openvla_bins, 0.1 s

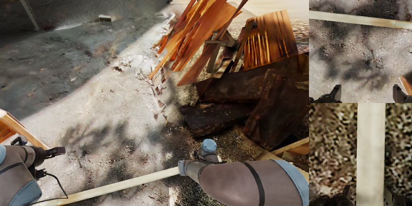R 307 439 1050, 0 67 74, 26 72 -65, 62. L -457 234 664, -10 29 95, -94 28 -18, 87. Camera 1130, 0 -66 -75

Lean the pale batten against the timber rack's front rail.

128 128 128 128 128 129 169 130 136 135 125 122 115 254
